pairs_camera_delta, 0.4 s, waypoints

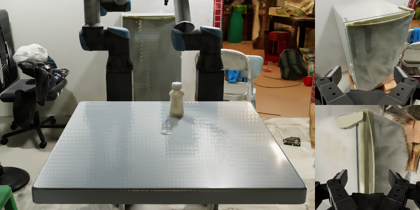R 58 -759 3063, -5 64 76, 8 77 -64, 68. L -269 -638 2789, 30 23 93, 94 9 -32, 85. Camera 562, -1 -95 -30

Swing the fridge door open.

R: position x=-78 y=+47 z=+53 rotation rx=-1.2 ry=+0.0 rz=+0.1 grip=-12 | L: position x=+0 y=+0 z=+0
